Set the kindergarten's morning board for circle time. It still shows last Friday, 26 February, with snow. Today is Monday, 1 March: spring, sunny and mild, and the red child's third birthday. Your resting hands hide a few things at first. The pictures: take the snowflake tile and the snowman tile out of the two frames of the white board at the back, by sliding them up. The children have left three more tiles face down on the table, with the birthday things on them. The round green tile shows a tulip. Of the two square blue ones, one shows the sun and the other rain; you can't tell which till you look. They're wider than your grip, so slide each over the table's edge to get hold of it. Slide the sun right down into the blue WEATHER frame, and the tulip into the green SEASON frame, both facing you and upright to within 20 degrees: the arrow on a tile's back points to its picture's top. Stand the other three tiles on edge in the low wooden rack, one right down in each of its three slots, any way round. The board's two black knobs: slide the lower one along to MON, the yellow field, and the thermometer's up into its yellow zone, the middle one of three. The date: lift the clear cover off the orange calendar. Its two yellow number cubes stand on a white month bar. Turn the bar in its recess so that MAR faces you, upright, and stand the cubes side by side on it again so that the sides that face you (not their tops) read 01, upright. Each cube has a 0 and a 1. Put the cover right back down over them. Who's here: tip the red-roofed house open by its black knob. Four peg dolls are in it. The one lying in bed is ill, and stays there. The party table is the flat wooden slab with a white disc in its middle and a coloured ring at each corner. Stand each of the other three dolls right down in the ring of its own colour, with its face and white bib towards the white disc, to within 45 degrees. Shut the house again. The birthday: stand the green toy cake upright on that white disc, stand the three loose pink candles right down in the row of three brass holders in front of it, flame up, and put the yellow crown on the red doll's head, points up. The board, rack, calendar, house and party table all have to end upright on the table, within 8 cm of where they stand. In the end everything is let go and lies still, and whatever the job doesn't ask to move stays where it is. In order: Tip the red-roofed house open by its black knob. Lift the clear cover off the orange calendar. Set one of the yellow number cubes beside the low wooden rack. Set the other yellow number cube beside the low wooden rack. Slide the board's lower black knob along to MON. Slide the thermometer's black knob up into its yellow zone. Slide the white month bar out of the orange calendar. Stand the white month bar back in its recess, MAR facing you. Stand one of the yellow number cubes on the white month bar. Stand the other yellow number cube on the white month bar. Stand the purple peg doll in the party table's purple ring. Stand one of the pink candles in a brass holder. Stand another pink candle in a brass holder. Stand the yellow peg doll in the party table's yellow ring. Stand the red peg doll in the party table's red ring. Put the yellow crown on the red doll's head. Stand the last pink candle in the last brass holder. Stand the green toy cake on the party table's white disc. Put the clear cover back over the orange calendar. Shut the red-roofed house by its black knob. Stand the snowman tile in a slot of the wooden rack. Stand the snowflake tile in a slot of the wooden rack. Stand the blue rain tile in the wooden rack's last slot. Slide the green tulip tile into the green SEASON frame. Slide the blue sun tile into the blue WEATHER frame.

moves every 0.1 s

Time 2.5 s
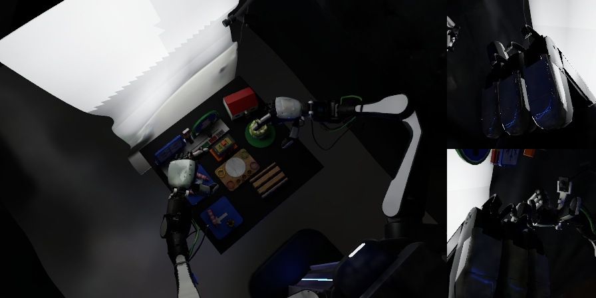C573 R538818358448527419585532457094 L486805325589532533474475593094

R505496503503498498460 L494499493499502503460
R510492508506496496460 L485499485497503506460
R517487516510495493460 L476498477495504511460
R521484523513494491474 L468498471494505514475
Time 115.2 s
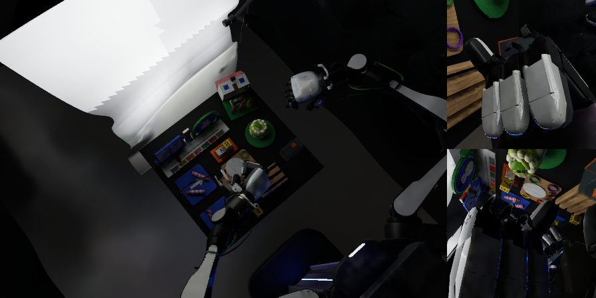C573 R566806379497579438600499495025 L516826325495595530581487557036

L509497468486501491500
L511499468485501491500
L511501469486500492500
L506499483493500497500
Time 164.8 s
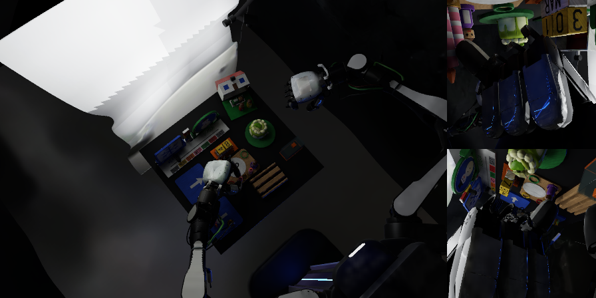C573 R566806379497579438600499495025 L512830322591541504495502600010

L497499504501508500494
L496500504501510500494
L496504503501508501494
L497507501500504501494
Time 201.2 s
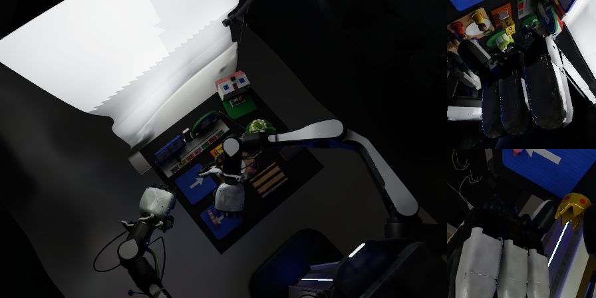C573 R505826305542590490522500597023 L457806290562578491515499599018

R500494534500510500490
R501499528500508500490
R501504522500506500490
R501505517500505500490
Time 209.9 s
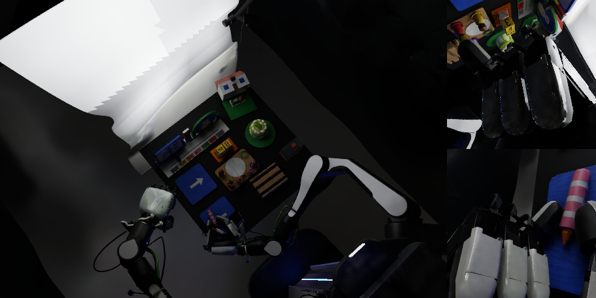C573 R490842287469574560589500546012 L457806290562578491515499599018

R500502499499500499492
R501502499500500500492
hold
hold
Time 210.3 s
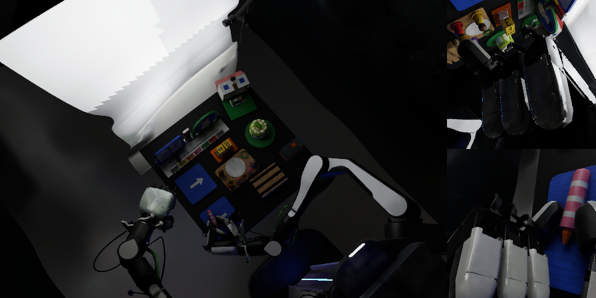C573 R490842287469574560589500546012 L457806290562578491515499599018

hold
hold
R500497502
R500493504
R497481509499501501492
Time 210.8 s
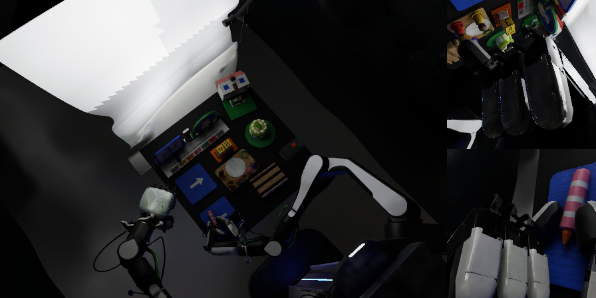C573 R490842286470576558589500546012 L457806290562578491515499599018

R494470513499502503492
R490461528495506506492
R489457540491509508492
R492464547490511508492
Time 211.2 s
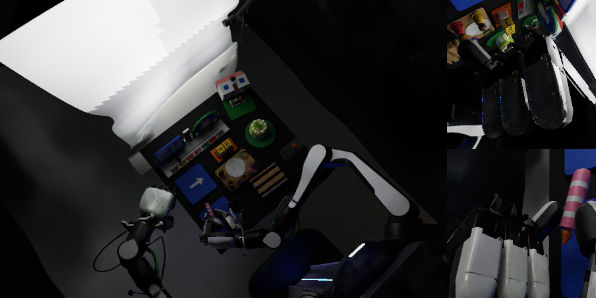C573 R487830294469580551591510540012 L457806290562578491515499599018

R496471549490511506492
R499480538493508504492
R501482537492509504492
R502482538488511505492
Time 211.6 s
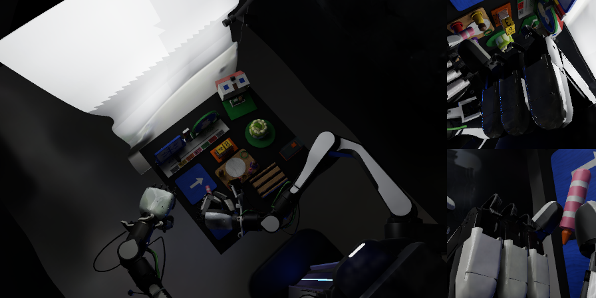C573 R488825307471587541595519525012 L457806290562578491515499599018

R503482539487512505492
R504481541487512505492
R506484539487512505492
R507486537487512505492
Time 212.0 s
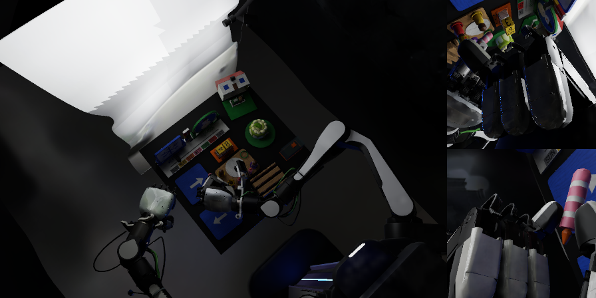C573 R489820318471593524596528505012 L457806290562578491515499599018

R508488533486512505492
R508488531486512505492
R509488528487511506492
R509489526487511506492
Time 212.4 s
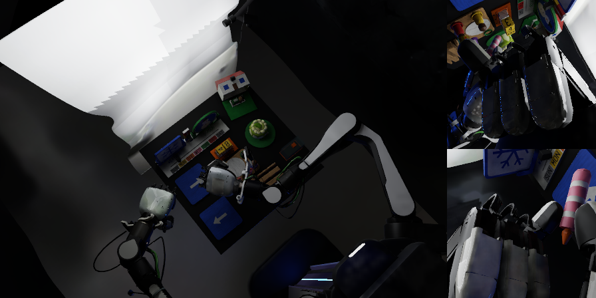C573 R492818326468594507593533484012 L457806290562578491515499599018

R510490524486511505492
R510491523486511505492
R511491521486510506492
R512492519486510506492
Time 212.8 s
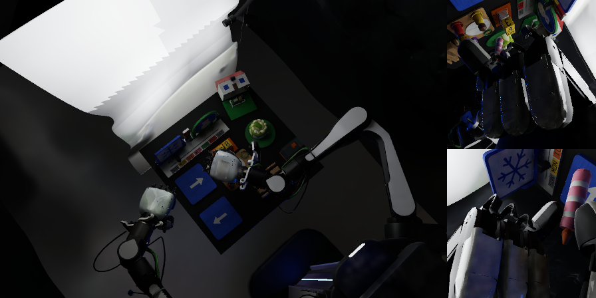C573 R496817331461592489587533464012 L457806290562578491515499599018

R512493517486510505492
R512493515485510505492
R513496512485510505492
R515498511485510505492
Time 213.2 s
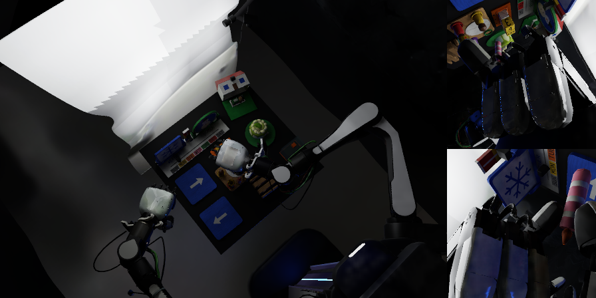C573 R500816333453584473579527446012 L457806290562578491515499599018

R517500509485509504492
R518501508486509504492
R520505505485509503492
R522508501485509501492
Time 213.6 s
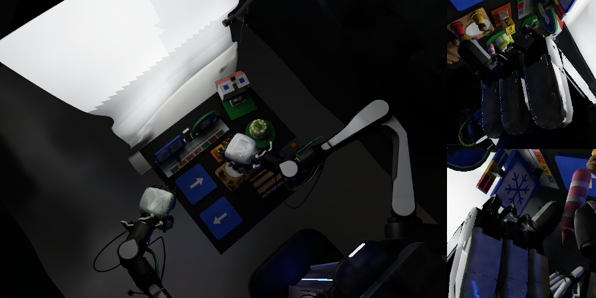C573 R506818332445573460571516431012 L457806290562578491515499599018

R524514498487508499492
R523516495489506498492
R521516495492504497492
R513509499496502498492
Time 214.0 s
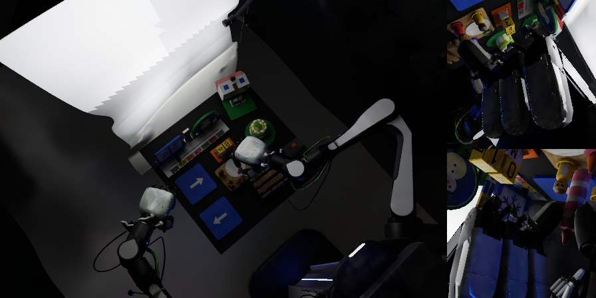C573 R514824329444568452566502425012 L457806290562578491515499599018

R508507498498501499492
R506508497499500499492
R505508496
R504507497500500499492
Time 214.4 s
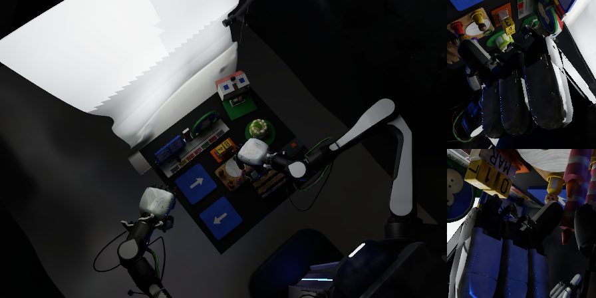C573 R517828328444567451565499424012 L457806290562578491515499599018

R503505497500499499492
R502504497499499499492
R503504497
R501504500
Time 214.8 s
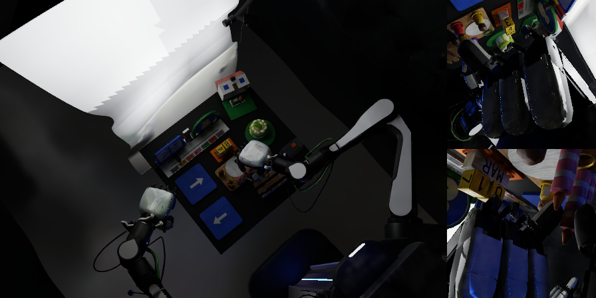C573 R518830327446567449566496425012 L457806290562578491515499599018

R500504503
R499501504
R498499503
R498498502
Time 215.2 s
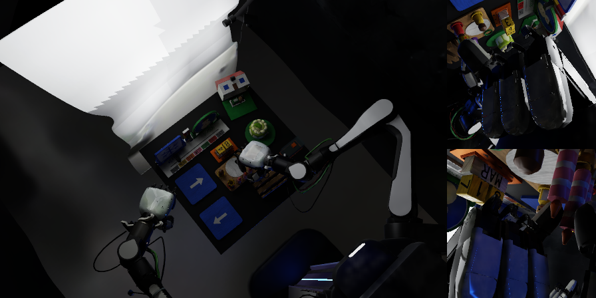C573 R518831327446567449566496425012 L457806290562578491515499599018

R499498502
R499498502
R499498503
R499499502
hold
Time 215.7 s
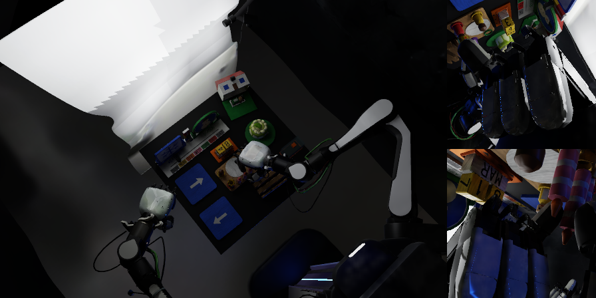C573 R518831327446567449566497425012 L457806290562578491515499599018

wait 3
R500501501501501500492
R500502501
R500504501
R500506500501501500492
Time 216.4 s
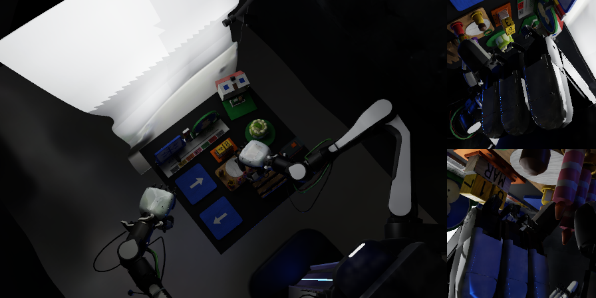C573 R518832328445568451565498424012 L457806290562578491515499599018

R500507500
R500508498
R501508498
R500500500500500500492
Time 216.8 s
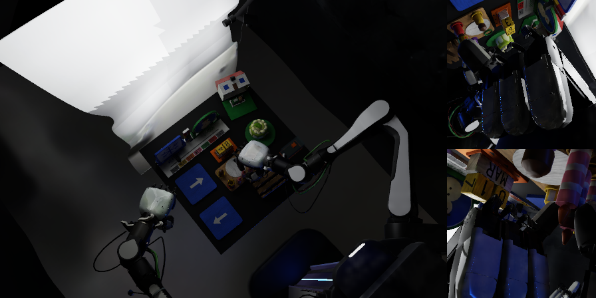C573 R517832328443567453565501424012 L457806290562578491515499599018

R500500500
hold
hold
hold
R501499501
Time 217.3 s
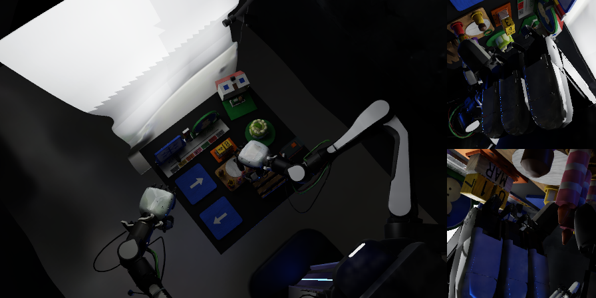C573 R517832328443567452565500424012 L457806290562578491515499599018

R501496502
R501496501
R501496501
R500497500
